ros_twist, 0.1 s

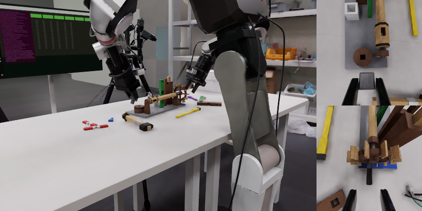R 282 -212 79, 14 56 -81, 96 12 24, 37. L 281 176 97, 5 -46 -89, -99 -10 0, 26. Camera -592 821 316, 72 -66 -24, -68 -74 0

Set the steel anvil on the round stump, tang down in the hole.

right_twist: {linear: {x: 0.000, y: 0.000, z: 0.000}, angular: {x: 0.00, y: 0.00, z: 0.00}}
right_gripper: {position: 0.036}
left_twist: {linear: {x: 0.034, y: -0.097, z: -0.003}, angular: {x: -1.25, y: -0.13, z: 0.00}}
left_gripper: {position: 0.014}
